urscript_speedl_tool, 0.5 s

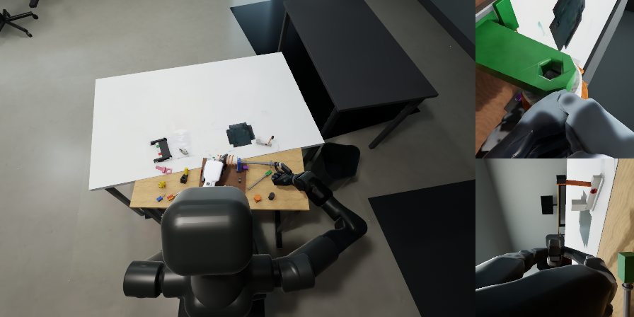R 199 1030 526, -43 1 90, -2 100 -2, 11, tips -22 110 162, -23 143 179, -27 98 112, -46 102 113, -63 103 107. L -41 1031 539, 69 43 59, 11 -86 50, 53, tips 47 101 159, 49 175 163, 42 111 102, 62 113 95, 77 117 89. Camera 1125, 1 88 47, 100 -2 0

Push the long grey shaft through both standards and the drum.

speedl(in_tool([-0.016, -0.001, 0.014, 0.00, 0.02, -0.01]), a=5) # right
rq_move(255) # right
set_thumb([0.000, 0.000, 0.000]) # right
set_index([0.000, 0.000, 0.000]) # right
set_middle([0.000, 0.000, 0.000]) # right
set_ring([0.000, 0.000, 0.000]) # right
set_little([0.000, 0.000, 0.000]) # right
speedl(in_tool([0.000, 0.000, 0.000, 0.00, 0.00, 0.00]), a=5) # left
rq_move(243) # left
set_thumb([0.000, 0.000, 0.000]) # left
set_index([0.000, 0.000, 0.000]) # left
set_middle([0.000, 0.000, 0.000]) # left
set_ring([0.000, 0.000, 0.000]) # left
set_little([0.000, 0.000, 0.000]) # left
